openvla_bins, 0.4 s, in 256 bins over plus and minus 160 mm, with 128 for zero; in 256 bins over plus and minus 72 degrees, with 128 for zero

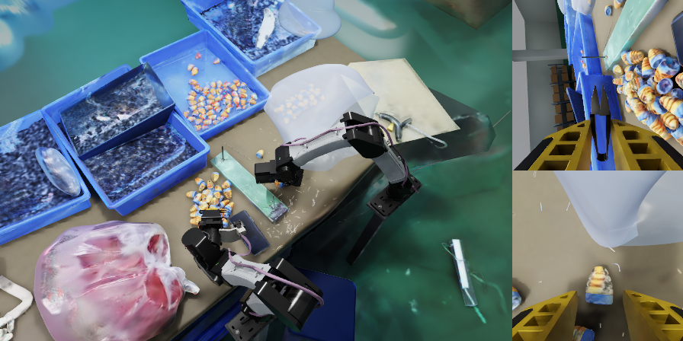R 118 16 1360, 13 5 99, 96 24 -13, 42. L -129 132 1154, 0 -64 77, 4 77 64, 16. Camera 1188, 0 -53 -85

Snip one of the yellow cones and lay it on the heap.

128 128 128 128 128 128 109 128 128 128 128 128 128 45
